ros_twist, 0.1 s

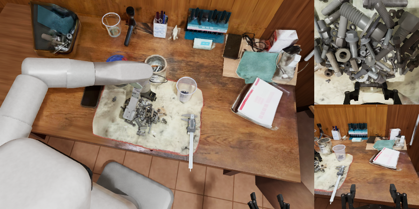R 252 -440 250, 90 35 -27, 36 -93 -2, 70. L 505 74 16, 14 0 -99, -1 100 0, 46. Camera 118 -151 949, 36 16 -92, 41 -91 0

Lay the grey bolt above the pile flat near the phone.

right_twist: {linear: {x: 0.000, y: 0.000, z: 0.000}, angular: {x: 0.00, y: 0.00, z: 0.00}}
right_gripper: {position: 0.070}
left_twist: {linear: {x: 0.010, y: -0.002, z: 0.009}, angular: {x: 0.00, y: 0.00, z: 0.00}}
left_gripper: {position: 0.039}
